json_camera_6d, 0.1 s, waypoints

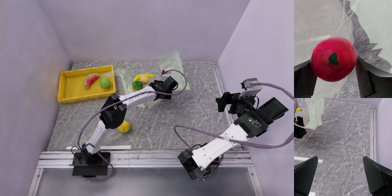R 360 0 708, -12 -64 76, 99 -14 4, 84. L 95 -29 1028, 11 -21 97, 98 17 -7, 64. Camera 952, 1 -52 -85
{"right": {"position": [0.360, 0.000, 0.708], "rotation": [-0.084, -0.755, -0.651, 0.989, -0.144, 0.040], "gripper": 0.084}, "left": {"position": [0.095, -0.029, 1.028], "rotation": [0.146, -0.963, -0.228, 0.983, 0.167, -0.074], "gripper": 0.064}}

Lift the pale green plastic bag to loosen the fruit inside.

{"right": {"position": [0.349, 0.009, 0.713], "rotation": [-0.051, -0.757, -0.652, 0.986, -0.141, 0.086], "gripper": 0.085}, "left": {"position": [0.117, -0.011, 1.059], "rotation": [0.110, -0.966, -0.235, 0.984, 0.139, -0.109], "gripper": 0.054}}
